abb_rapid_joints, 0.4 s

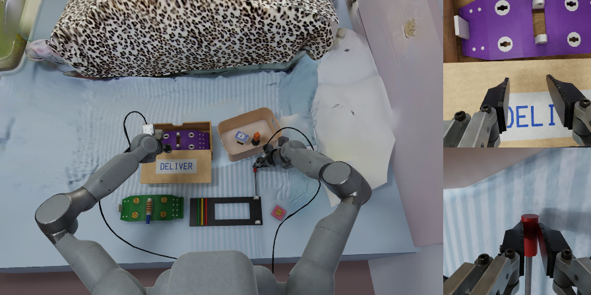R joints 25 57 -112 63 146 -33 -8, 561 -190 28, 10 42 -90, -2 -91 -42, 17. L joints -14 -44 62 -83 -130 37 -46, 611 226 150, 32 -7 -94, 1 -100 8, 36. Camera 55 -22 1418, 40 -1 -91, -3 -100 -1
T_ROB_R: MoveAbsJ [25.2,57.2,-112.0,62.7,146.4,-32.5,-8.0], vmax, fine, tool0;
T_ROB_R: g_MoveTo 16.9;
T_ROB_L: MoveAbsJ [-13.6,-44.4,62.4,-82.6,-130.1,37.4,-46.2], vmax, fine, tool0;
T_ROB_L: g_MoveTo 35.9;

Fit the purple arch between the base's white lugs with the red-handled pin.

T_ROB_R: g_MoveTo 0.0;
T_ROB_L: MoveAbsJ [-16.7,-55.4,65.9,-68.6,-129.5,39.0,-44.3], vmax, fine, tool0;
T_ROB_L: g_MoveTo 35.7;
